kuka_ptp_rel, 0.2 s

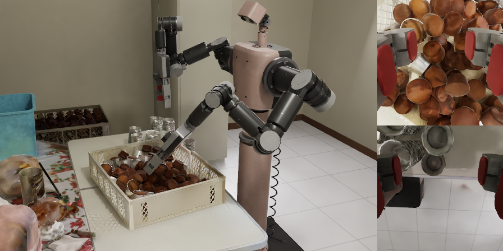R joints -26 72 -118 111 80 -146 -109, 332 -416 217, -2 1 -100, 1 -100 -1, 106. L joints -131 -78 122 -102 -45 88 -1, 554 181 158, 37 -53 -76, -76 -65 8, 71. Camera 955 1675 886, -32 -88 -34, -94 34 0

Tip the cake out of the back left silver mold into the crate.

L: PTP_REL {A1 0.11, A2 0.85, A3 -1.21, A4 0.85, A5 -0.31, A6 -0.74, A7 1.14}
L: GRIP(72.0)
